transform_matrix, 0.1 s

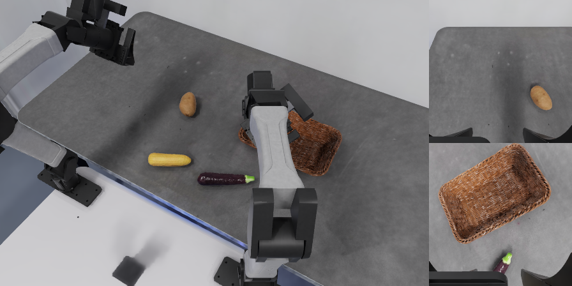R 284 -172 180, 47 -11 -87, -49 -86 -16, 63. L 332 307 241, 74 1 -67, 0 -100 -2, 74. Camera -221 -313 895, 52 28 -81, 48 -88 0
right matrix: 0.733 -0.491 0.471 0.284 -0.503 -0.857 -0.112 -0.172 0.459 -0.155 -0.875 0.180; gripper: 0.063
left matrix: 0.674 -0.005 0.739 0.332 -0.017 -1.000 0.009 0.307 0.739 -0.019 -0.673 0.241; gripper: 0.074

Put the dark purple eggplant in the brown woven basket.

right matrix: 0.686 -0.648 0.331 0.264 -0.630 -0.757 -0.174 -0.153 0.363 -0.089 -0.927 0.154
